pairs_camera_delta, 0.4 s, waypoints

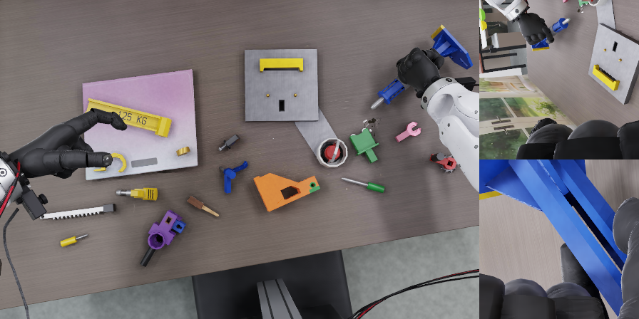R 416 -217 1124, 32 -12 94, 57 81 -9, 29, tips 8 -122 196, 13 -164 192, -3 -123 118, 10 -123 107, 24 -120 99. L -200 -9 784, 99 13 5, 4 -62 79, 73, tips -50 97 200, -41 186 201, -27 122 116, -12 121 111, 6 120 104. Camera 1167, 0 -8 -100

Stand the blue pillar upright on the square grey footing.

R: position x=-3 y=-6 z=-8 rotation rx=+1.0 ry=-0.7 rz=+0.0 grip=-29 thumb thumb_x=+0 thumb_y=+0 thumb_z=+0 index index_x=+0 index_y=-1 index_z=+0 | L: position x=+0 y=+0 z=+0 rotation rx=+0.0 ry=+0.0 rz=+0.0 grip=+1 thumb thumb_x=+1 thumb_y=+1 thumb_z=+0 index index_x=+1 index_y=-1 index_z=+0
